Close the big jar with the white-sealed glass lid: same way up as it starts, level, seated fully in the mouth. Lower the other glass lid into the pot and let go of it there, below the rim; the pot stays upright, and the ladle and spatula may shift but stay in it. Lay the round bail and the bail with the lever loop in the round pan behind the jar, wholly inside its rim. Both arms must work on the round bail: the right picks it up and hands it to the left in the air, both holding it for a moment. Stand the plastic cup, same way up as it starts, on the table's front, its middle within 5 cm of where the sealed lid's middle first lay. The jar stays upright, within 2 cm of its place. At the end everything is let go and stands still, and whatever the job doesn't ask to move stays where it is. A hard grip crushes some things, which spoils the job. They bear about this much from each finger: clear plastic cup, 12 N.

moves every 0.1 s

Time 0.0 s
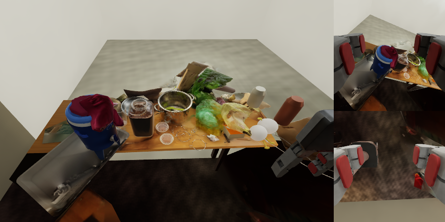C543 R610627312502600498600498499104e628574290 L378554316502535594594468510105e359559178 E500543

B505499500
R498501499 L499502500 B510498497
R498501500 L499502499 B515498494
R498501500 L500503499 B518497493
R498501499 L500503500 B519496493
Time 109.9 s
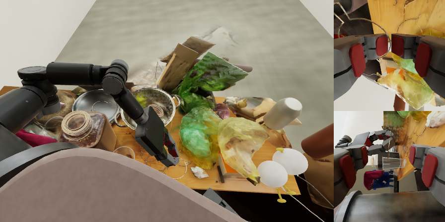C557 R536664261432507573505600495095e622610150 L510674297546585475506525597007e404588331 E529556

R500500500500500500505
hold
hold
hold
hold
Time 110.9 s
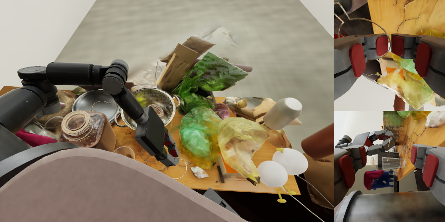C557 R536664261432508573505600494096e622610150 L510674297546585475506525597007e404588331 E529556

hold
hold
hold
hold
R500501500500500500505
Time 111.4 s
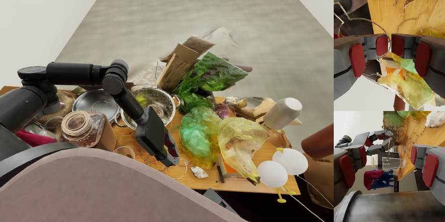C557 R536664261432508573505600494095e622610150 L510674297546585475506525597007e404588331 E529556

hold
hold
hold
hold
R500500500500500500506
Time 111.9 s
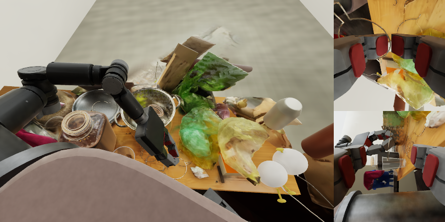C557 R536664261432508573505600494095e622610150 L510674297546585475506525597007e404588331 E529556

hold
hold
hold
hold
hold
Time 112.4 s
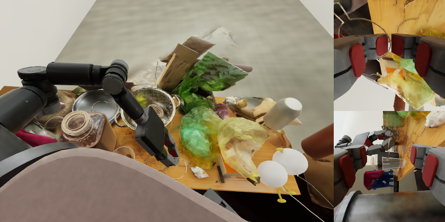C557 R536664261432508573505600494094e622610150 L510674297546585475506525597007e404588331 E529556

hold
R500500500500500500505
hold
hold
hold
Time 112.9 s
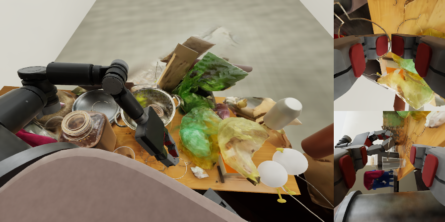C557 R536664261432508573505600494094e622610150 L510674297546585475506525597007e404588331 E529556

hold
hold
hold
R500500500500500500505
hold
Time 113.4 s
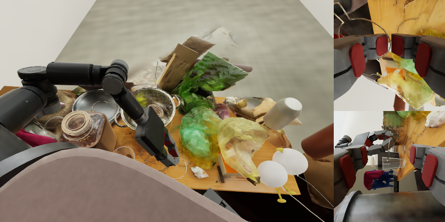C557 R536664261432508573505600494095e622610150 L510674297546585475506525597007e404588331 E529556

hold
hold
hold
R500501500500500500505
hold
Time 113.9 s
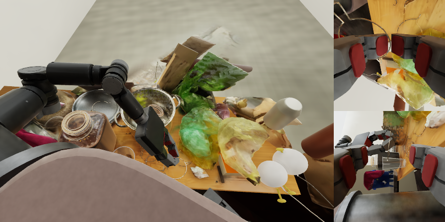C557 R536664261432508573505600494095e622610150 L510674297546585475506525597007e404588331 E529556

hold
hold
hold
hold
hold
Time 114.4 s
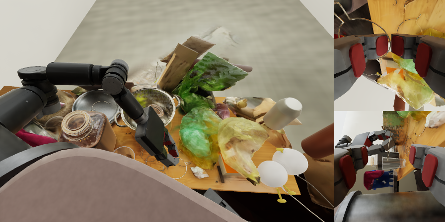C557 R536664261432508573505600494095e622610150 L510674297546585475506525597007e404588331 E529556

R500500500500500500506
hold
hold
L497488500502498501500
L495476499503496503500
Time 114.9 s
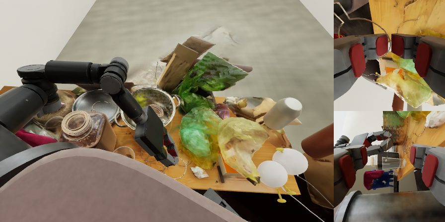C557 R536664261432508573505600494095e622610150 L509671297545586478503524597007e406585333 E529556

L492458499506493505500
L489445498508491507500
R500500500500500500505 L485445504509490507500
L481449510509490507500
L473459519506490505500
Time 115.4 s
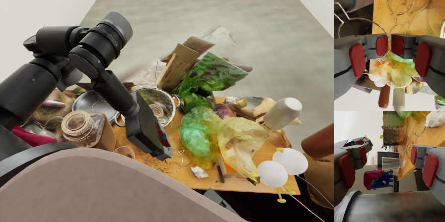C557 R536664261433508573505600494096e622610150 L500645299535593496482511598007e419567339 E529556

L468467527503490504500
L461477536501488504500
R500500499500500500505 L458482540501488503500
L455484542501488503500
L455484543501487503500
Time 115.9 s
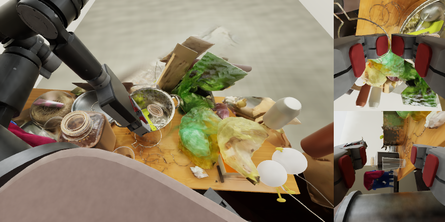C557 R536664261432508573505600494095e622610150 L478634318528596505462506592007e402559339 E529556

L454486542501487504500
L454486542501487504500
L454489541501487504500
L453492541501488503500
R500500500500500500506 L452496540503488504500
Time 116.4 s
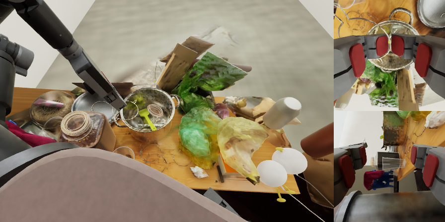C557 R536664261432508573505600494095e622610150 L453629340519597513442500581007e384558333 E529556

L450498539504487504500
L450502537504488504500
L449505537504488505500
L448508536505488505500
R500500501500500500505 L447510535505488505500
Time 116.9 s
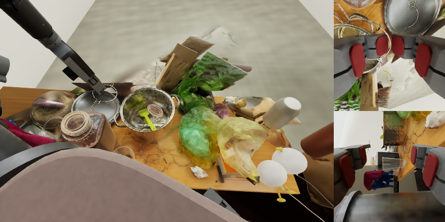C557 R536664261432508573505600494095e622610150 L426631360506597524426488566007e370560325 E529556

R500501501 L447511534504488505500
L448511534504488504500
L453518530504488504500
L457525526504488505500
L464535519502493504500
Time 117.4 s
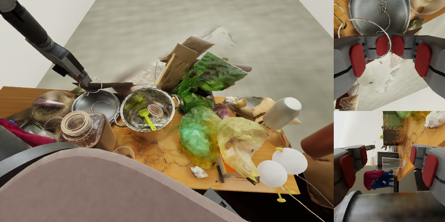C557 R536664261432508573505600494094e622610150 L403640377493594532416477549007e362562316 E529556

L470543515
R500500500500500500506 L475553508
L479559504
L482559500
L485556500
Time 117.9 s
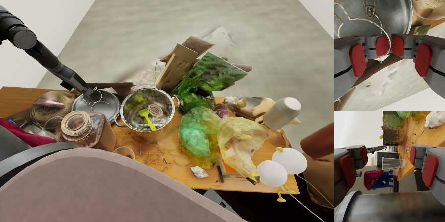C557 R536664261432508573505600494094e622610151 L393668383493594532415477548007e357563309 E529556

L490543499
L494530498
L497524499
R500500500500500500505 L499523498
L499521498
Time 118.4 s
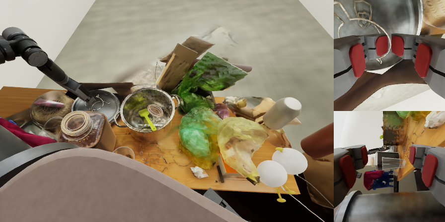C557 R536664261432508573505600494095e622610151 L390683383492594532415476547007e359565311 E529556

L499519499
L500511499
L500504499
R500500500500500500505
hold
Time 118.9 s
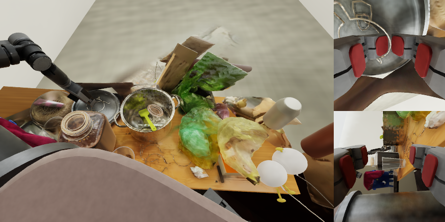C557 R536664261432508573505600494095e622610151 L390687383492594532415476547007e359566312 E529556

hold
hold
hold
hold
hold
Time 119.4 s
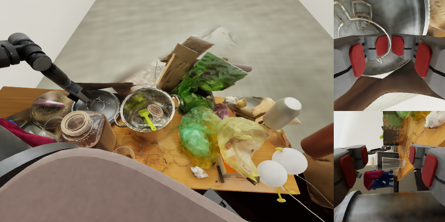C557 R536664261432508573505600494095e622610151 L390687382492594532415476547007e359566312 E529556

R500500500500500500505
hold
hold
hold
hold
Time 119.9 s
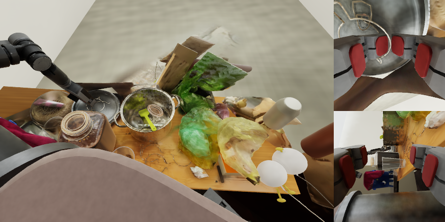C557 R536664261432508573505600494095e622610151 L390687382492594532415476547007e359566312 E529556

hold
hold
R500500500500500500505
hold
hold
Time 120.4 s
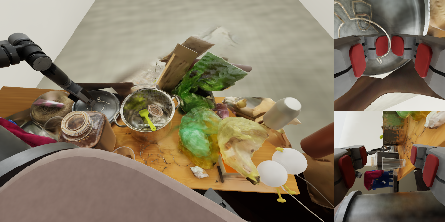C557 R536664261432508573505600494096e622610151 L390687382492594532415476547007e359566312 E529556

hold
hold
R500500500500500500506
hold
hold
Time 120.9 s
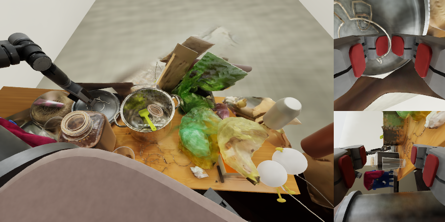C557 R536664261432508573505600494096e622610151 L390687382492594532415476547007e359566312 E529556

hold
hold
hold
hold
R500500500500500500505
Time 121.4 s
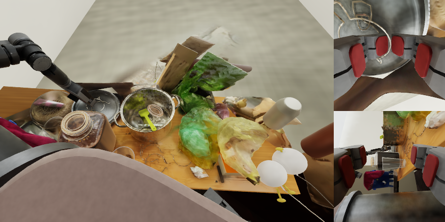C557 R536664261432508573505600494095e622610151 L390687382492594532415476547007e359566312 E529556

hold
hold
hold
hold
hold
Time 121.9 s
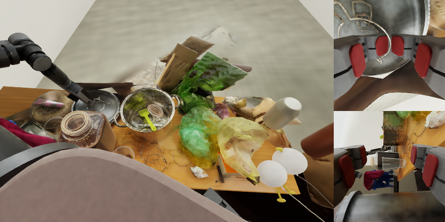C557 R536664261432508573505600494094e622610151 L390687382492594532415476547007e359566312 E529556

hold
R500500500500500500505
hold
hold
hold
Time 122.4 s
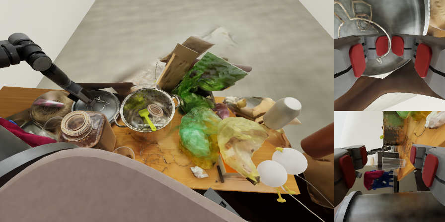C557 R536664261432508573505600495094e622610151 L390687382492594532415476547007e359566312 E529556

hold
R500500500500500500505
hold
hold
hold
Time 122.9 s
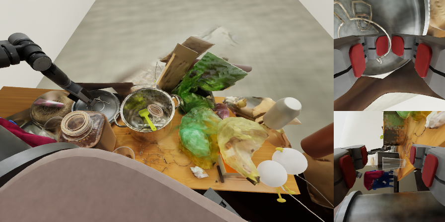C557 R536664262432508573505600495094e622610151 L390687382492594532415476547007e359566312 E529556

hold
hold
hold
R500500500500500500506
hold
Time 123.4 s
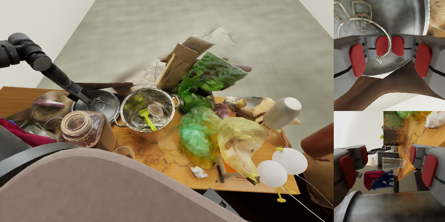C557 R536664262432507573505600495095e622610151 L390687382492594532415476547007e359566312 E529556

hold
hold
hold
R500500500500500500505
hold
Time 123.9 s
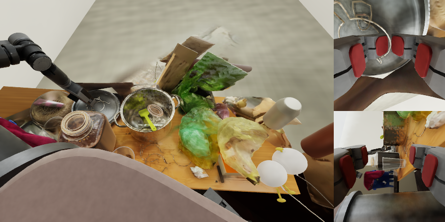C557 R536664262432507573505600495095e622610151 L390687382492594532415476547007e359566312 E529556

hold
hold
L500500500501500500521
L500500500500500500521
L500499499500500500518
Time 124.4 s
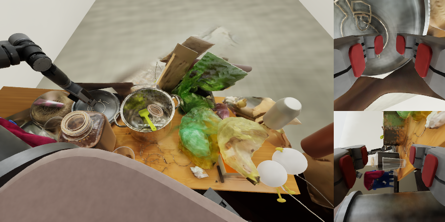C557 R536664262432507573505600495095e622610151 L390687382491594532415476547032e359566311 E529556

R500500500500500500505 L500498500500500500510
L500489500500500500508
L500480501
L500471501501500499511
L500467501501500500509
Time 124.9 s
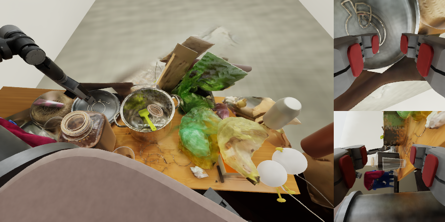C557 R536664262432507573505600495095e622610151 L389678382491594532415476547052e358564310 E529556

L500456502500500500526
L501447502500500500522
R500501500500500500506 L502445503501499499529
L502447503502500499521
L501460503501500499517
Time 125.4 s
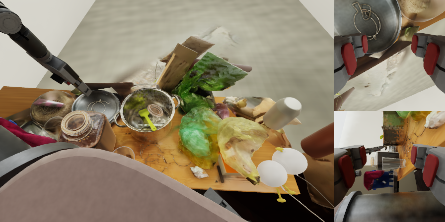C557 R536664261432508573505600494096e622610151 L389653382492595532415477548099e356562308 E529556

L501472503501500500509
L500486502
R500500500500500500505 L502496502
hold
hold
